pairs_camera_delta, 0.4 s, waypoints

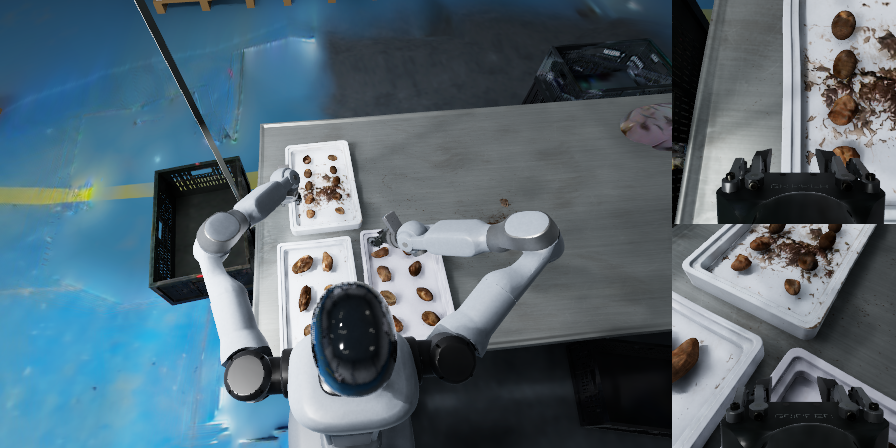R 142 48 1416, -31 2 95, 80 -53 28, 49. L -185 -81 1526, -4 19 98, 99 -12 7, 48. Camera 1374, -2 -51 -86

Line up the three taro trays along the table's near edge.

R: position x=-45 y=-125 z=+95 rotation rx=+4.6 ry=+10.5 rz=+22.2 grip=+1 | L: rotation rx=+0.1 ry=+0.0 rz=+0.0 grip=+1
